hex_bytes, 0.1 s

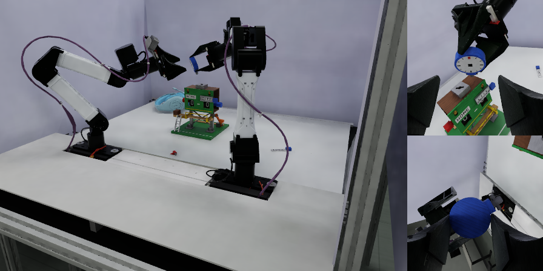R -30 193 1319, -74 39 54, 37 91 -15, 53. L -94 190 1300, 92 -32 22, 33 31 -89, 81. Camera 513, 0 36 93, 100 0 0

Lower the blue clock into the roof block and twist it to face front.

8047FD7FD8008008009BC80080080080080080025A
